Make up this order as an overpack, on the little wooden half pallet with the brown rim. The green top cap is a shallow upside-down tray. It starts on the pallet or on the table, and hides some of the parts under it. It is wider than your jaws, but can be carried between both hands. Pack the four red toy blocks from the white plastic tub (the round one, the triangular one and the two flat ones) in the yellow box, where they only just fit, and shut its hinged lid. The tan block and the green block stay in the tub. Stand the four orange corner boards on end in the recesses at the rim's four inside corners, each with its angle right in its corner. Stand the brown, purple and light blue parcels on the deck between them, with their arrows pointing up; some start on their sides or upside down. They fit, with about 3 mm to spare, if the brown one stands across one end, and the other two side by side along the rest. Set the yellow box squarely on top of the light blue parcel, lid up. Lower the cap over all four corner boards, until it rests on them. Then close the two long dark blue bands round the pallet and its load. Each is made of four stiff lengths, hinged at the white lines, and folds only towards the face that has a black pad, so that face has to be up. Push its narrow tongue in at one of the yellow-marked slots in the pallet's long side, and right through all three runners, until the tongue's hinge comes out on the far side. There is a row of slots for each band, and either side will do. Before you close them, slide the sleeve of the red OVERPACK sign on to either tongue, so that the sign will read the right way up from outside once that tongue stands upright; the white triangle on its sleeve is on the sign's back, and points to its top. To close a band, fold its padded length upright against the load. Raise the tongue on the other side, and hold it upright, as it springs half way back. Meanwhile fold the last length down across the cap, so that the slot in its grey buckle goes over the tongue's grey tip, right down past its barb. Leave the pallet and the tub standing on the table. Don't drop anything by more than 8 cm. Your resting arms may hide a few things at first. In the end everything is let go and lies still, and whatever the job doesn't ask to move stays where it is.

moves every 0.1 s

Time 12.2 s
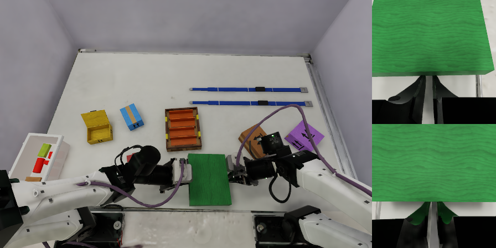C563 R531673282421561492493504600008 L498669280587550502503499400008

R487500513507497505500 L508500520508495493500
R487498513507497505500 L508496520508496492500
R487496512507497506500 L508495516508497492500
R488495510506497507500 L508496512507499493500
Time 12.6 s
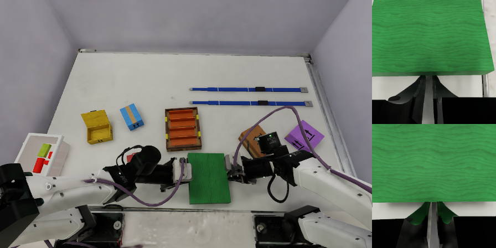C563 R531676284423563493494502600008 L498672282587550504504500400008

R488495508505497508500 L507498508506500493500
R489495507505496508500 L506500506505501494500
R489494507505496508500 L506500504504501493500
R489494508505496508500 L506500503504502494500
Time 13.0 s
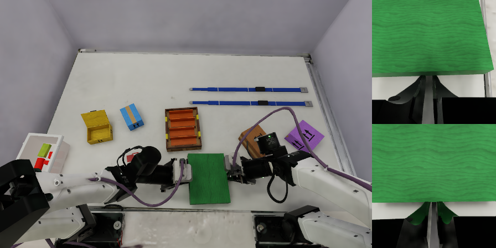C563 R531677284423563493494503600008 L498674282587549503503500400008

R490493508505496509500 L505499503504501494500
R490492508505496509500 L505497504504501494500
R489491508506496509500 L505496504504501494500
R489490507506496509500 L505497504504500495500
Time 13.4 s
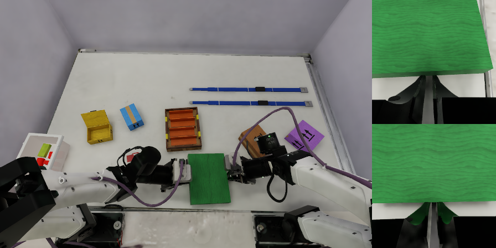C563 R532678284423563493494503600008 L499674282588548502502500400008

R489490507506496509500 L504497504503500496500
R489490507506496508500 L504497504504500496500
R489490507506496508500 L503497505504499496500
R489490507505496508500 L504497504504500496500
R489490507505496508500 L504497505504500496500
R488490505504497508500 L503501503503500496500
R488491504503497507500 L502506501503502496500
R501491502501497504500 L490509491498505500500
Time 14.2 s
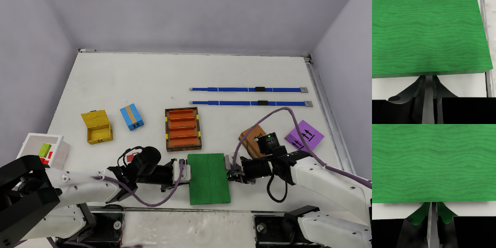C563 R532678284423563493494503600008 L499675282588548501501499400008

R514492499499496500500 L478509482494507503500
R519481499498498499500 L477490485494506503500
R522470501498501498500 L475478489494502505500
R514461509491511498500 L472472490492499508500
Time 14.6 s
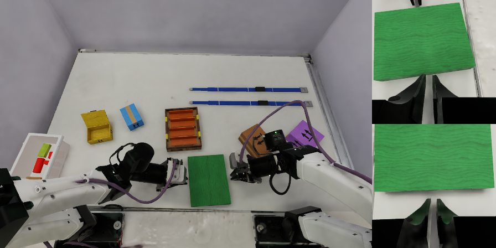C563 R536674284423563492494505600008 L497665280591541495494502400008

R507455516485520498500 L472468492490496509500
R493466528477529498500 L467462495485491509500
R483477537471536498500 L463461496481487509500
R480487538466541497500 L461456499478484507500
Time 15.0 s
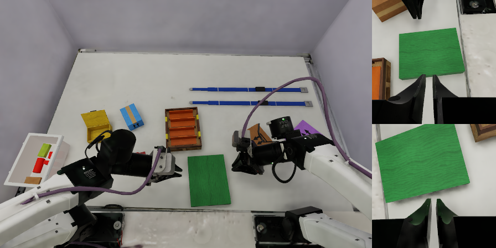C563 R534664290421561498517525595008 L492642282593536500499503400008

R480492541465543496500 L462453501477483505500
R484491545466545494500 L455460510475477500511
R485491547467546493500 L448468519473473496511
R485491547467546493505 L438493531470466491532
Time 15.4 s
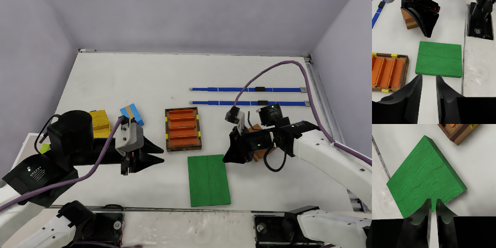C563 R527662297423564503549555568008 L479621289595527518520494402021

R485492546467547492505 L435509538469463488524
R487494541464547491505 L433521543467461485538
R488495538462547489500 L432530544465461483522
R489495538462547489500 L430530545466460480540
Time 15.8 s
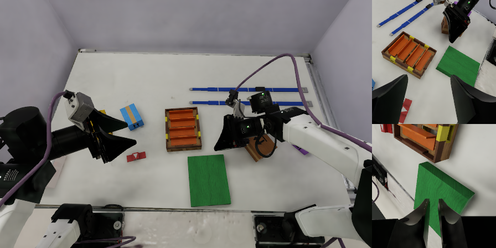C563 R521659306428569507569569520013 L457618304584520551555472421065

R489496537462546489500 L429526546467459478527
R489496537463546489500 L426524548470456479523
R489496537464546488500 L422521551473453480506
R489496537464546488500 L436525541476461484500
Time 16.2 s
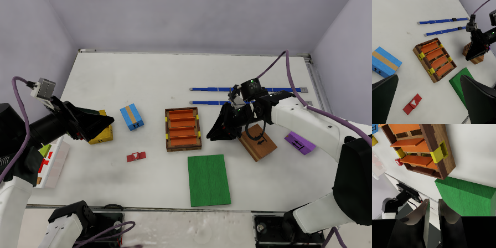C563 R515656315435576506570563467013 L435621319562521576572446456092

R490497537464546488500 L449527532479468487500
R491497536464546487500 L468522520485479491500
R492498535463546487500 L479518513488485494500
R491498534463546487500 L484515508491489496500
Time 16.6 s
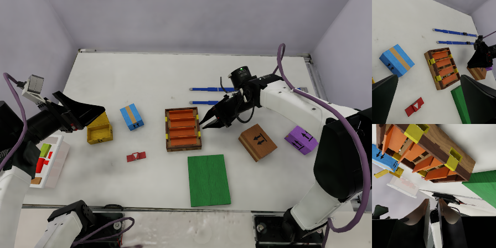C563 R509654325441581502551540424013 L429624324552524582573438472092

R492498534463546487500 L486515507491490497500
R490502535466543488500 L487515506492491498500
R489505536469541489500 L487515506492491498500
R492522525479529491500 L488514505493492499500
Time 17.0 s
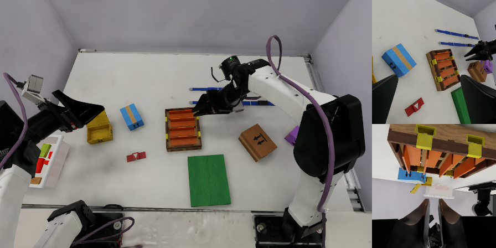C563 R503652336444583497520510403013 L427625325549526583573436477092

R495537514488517492500 L491511503494494499500
R501534506495509493500 L495507501496496499500
R504525507499505494500 L499505499497498499500
R506514509502504494500 L501502499
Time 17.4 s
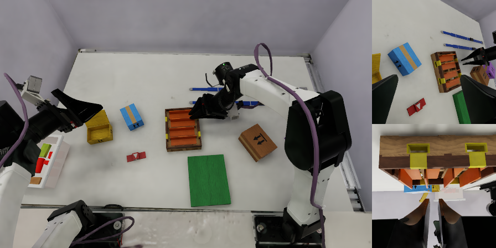C563 R501659336445583493512500401013 L425627326545529585574435484092

R507508510503503495500 L501502498
R507508509503503495500 L502501498
R508509508503503494500 L502500499
R507508507502502495500 L502499499
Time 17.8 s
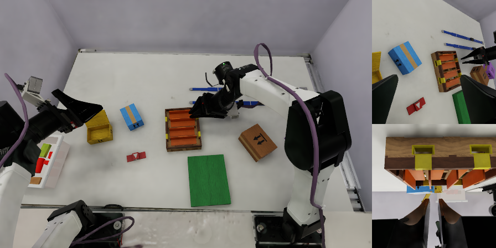C563 R501660337447584496510501401013 L425628326544530584574434485092

R506507505501502496500 L502499499
R504505502 L502499499
R502503501
R501502500
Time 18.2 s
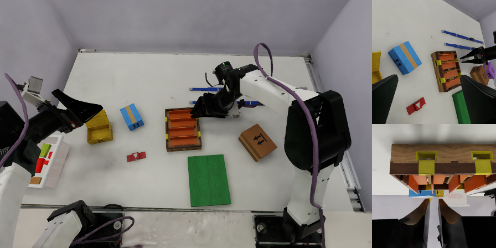C563 R502661338449586497509502400013 L425628326544530584574434485092

hold
hold
hold
hold
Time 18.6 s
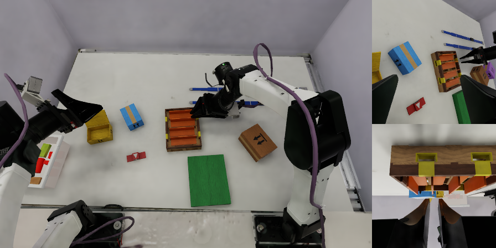C563 R502662338449586497509502400013 L425628325544530585574435484092

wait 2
R494505503500502500505
R490510505501503501505
R487513506501504501500
R487514504
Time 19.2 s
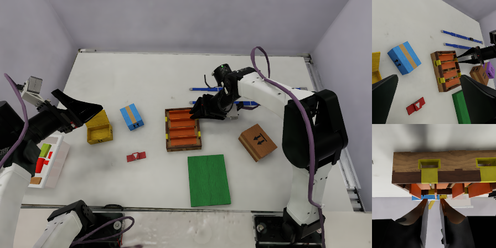C563 R501665339449586498506501400017 L425627325545530584574434484092

R487511502
R489508501
R492507501501500500500
R493507500
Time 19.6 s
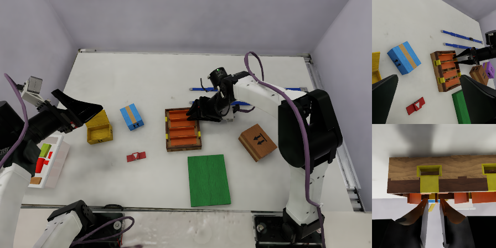C563 R498668339448586498505501400017 L425627325545530584574434484092

R494508499500499499500
R494507497
R495504497
R496502498
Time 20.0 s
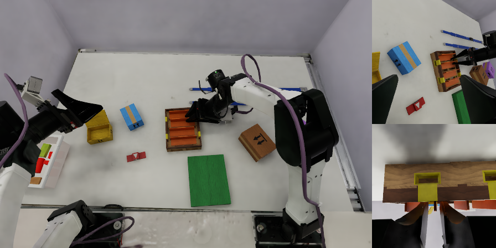C563 R497670339449586497506500400017 L425627325545530584574434484092

R497500500
R498500500
R498500500
R498500500
R498500500
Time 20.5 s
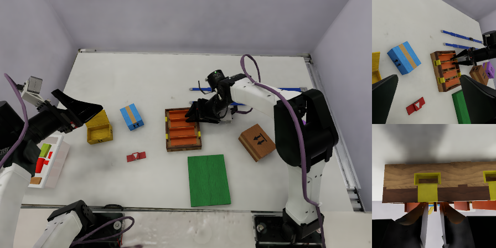C563 R497670339449586498506501400017 L425627325545530584574434484092

hold
hold
hold
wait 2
R499499501500500500482
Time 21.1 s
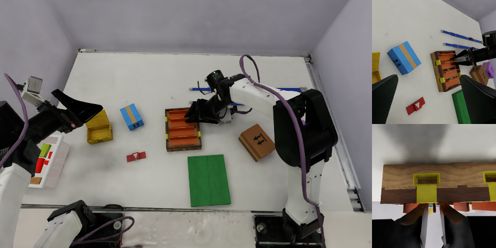C563 R497670338449586498506501400014 L425627325545530584574434484092

R499498501500500500482
R499498501500500500489
R500498501
R499498501
hold
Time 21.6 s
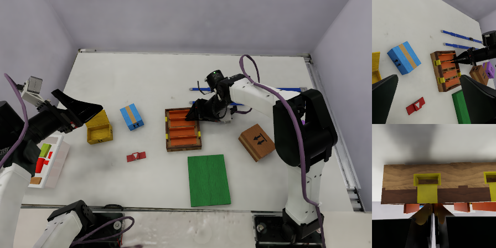C563 R497670339449586498506501400003 L425627325545530584574434484092

R503495497
R507491494498500499498
R515479486499498499498
R523467480499496499498
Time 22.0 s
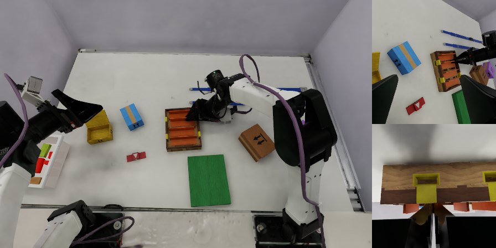C563 R497670338450587496506499400003 L425627325545530584574434484092

R515443477511485500498
R506423481523476503498
R498416485534467505498
R494416488540462506498
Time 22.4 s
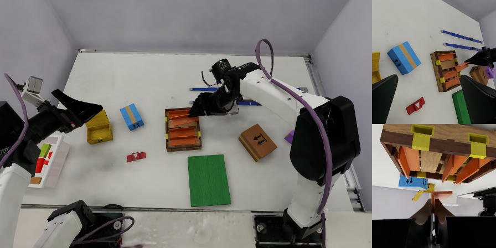C563 R499651333449586502524517404003 L425627325545530584574434484092

R491438489544459506498
R491458490546458505498
R490475490546457506498
R488483489547456508498
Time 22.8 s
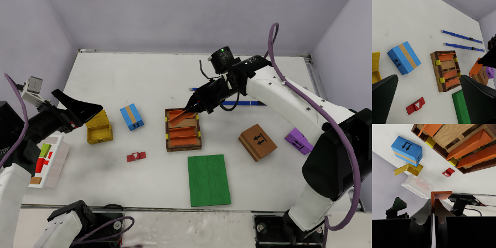C563 R495640329443581513554549432003 L425627325545530584574434484092

R487485487547456510498
R485482484547454512498
R484478485548454513498
R485477487550455513498
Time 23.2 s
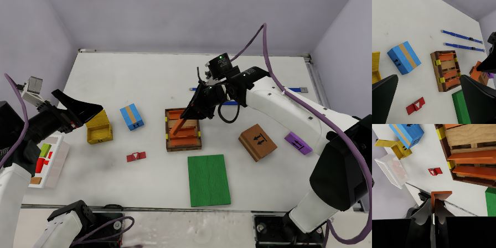C563 R493641324434573515570568478003 L425628325545530584574434484092

R486479488550456513498
R488481488550456512498
R487481489551456512498
R488481488551456512498
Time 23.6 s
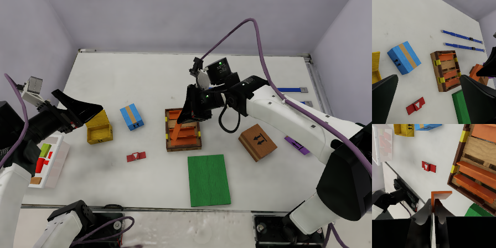C563 R490642320424564513565570531003 L425628325545530584574434484092

R488482487551456513498
R488481486551456513498
R489481487551456513498
R489482487551457513498
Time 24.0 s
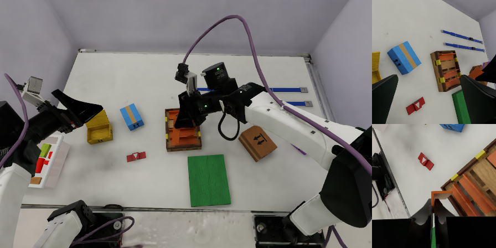C563 R489642317418557507545555570003 L425628325545530584574434484092

R492487488549458510498
R496493488547460507498
R492497491542466507498
R488500492537470508498
